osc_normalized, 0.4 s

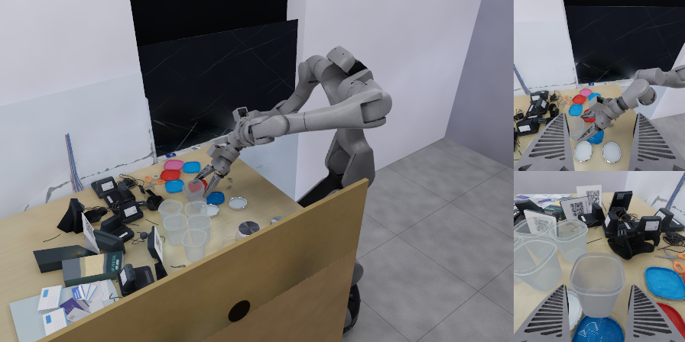R 574 -135 86, 73 10 -68, 14 -99 1, 106. L 466 17 402, 6 -83 -55, -100 -7 0, 118. Camera 897 1481 1294, -28 -77 -56, -94 34 0

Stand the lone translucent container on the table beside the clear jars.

[0.052, 0.004, -0.042, -0.004, 0.006, -0.003, -0.71, 0.000, 0.000, 0.000, 0.000, 0.000, 0.000, -0.98]
